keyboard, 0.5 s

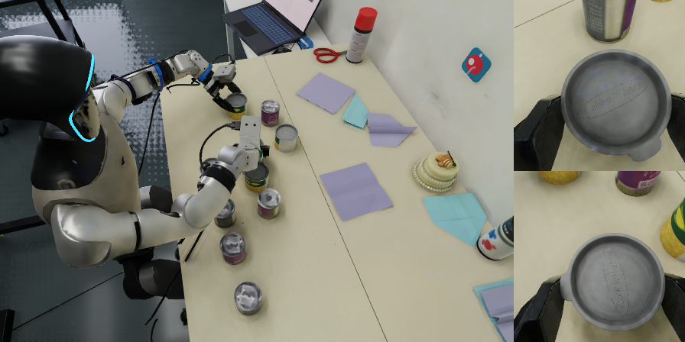R -16 682 530, 5 70 71, 100 1 -8, 68. L -65 681 711, 72 65 -25, -32 -1 -95, 64. Camera 724, 0 83 55, 100 0 0

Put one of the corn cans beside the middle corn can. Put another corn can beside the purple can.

R> a1 r7 s2 z11 L> a3 r6 z16
